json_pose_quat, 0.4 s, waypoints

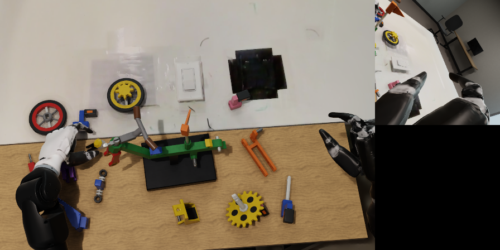R 409 -272 324, 72 68 -15, 49 -36 79, 30, tips 15 86 170, 14 133 189, 6 91 124, -8 97 116, -31 110 118. L 528 202 34, 15 -64 -75, 98 21 1, 47, tips -12 89 164, -13 156 171, -3 110 116, 11 112 111, 35 114 109. Camera 139 15 1118, 35 -4 -94, -12 -99 0
{"right": {"position": [0.409, -0.272, 0.324], "rotation": [0.059, 0.504, 0.564, 0.651], "gripper": 0.030, "thumb": [0.015, 0.086, 0.170], "index": [0.014, 0.133, 0.189], "middle": [0.006, 0.091, 0.124], "ring": [-0.008, 0.097, 0.116], "little": [-0.031, 0.110, 0.118]}, "left": {"position": [0.528, 0.202, 0.034], "rotation": [0.276, 0.590, 0.727, -0.217], "gripper": 0.047, "thumb": [-0.012, 0.089, 0.164], "index": [-0.013, 0.156, 0.171], "middle": [-0.003, 0.110, 0.116], "ring": [0.011, 0.112, 0.111], "little": [0.035, 0.114, 0.109]}}

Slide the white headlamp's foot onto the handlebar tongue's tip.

{"right": {"gripper": 0.036, "thumb": [0.015, 0.087, 0.169]}, "left": {"position": [0.530, 0.191, 0.021], "rotation": [0.274, 0.594, 0.724, -0.217], "thumb": [-0.012, 0.090, 0.164], "index": [-0.013, 0.155, 0.171]}}
